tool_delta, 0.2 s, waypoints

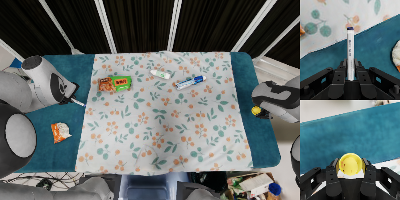R 559 800 258, 2 100 0, -16 0 -99, 44. L -417 798 323, -2 100 -1, -42 -2 -91, 13. Camera 881, 0 93 37, 100 0 0

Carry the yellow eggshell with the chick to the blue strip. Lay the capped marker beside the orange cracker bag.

R538484511499497499460 L468526491502502505487
